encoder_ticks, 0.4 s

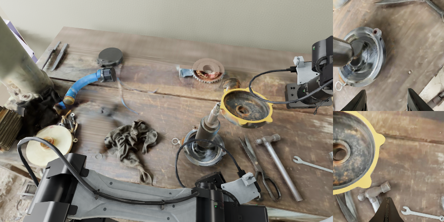R joints 3 98 97 -66 8 -7, 399 -318 213, 41 -12 -91, 10 -98 18, 0. L joints -85 111 90 -50 -39 -22, 140 -111 136, 65 -20 -73, -67 -60 -43, 41. Camera -21 8 709, 54 10 -84, 17 -98 0
2077,3161,3154,1303,2140,1968,0,1076,3313,3075,1474,1601,1796,41

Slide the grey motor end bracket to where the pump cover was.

done
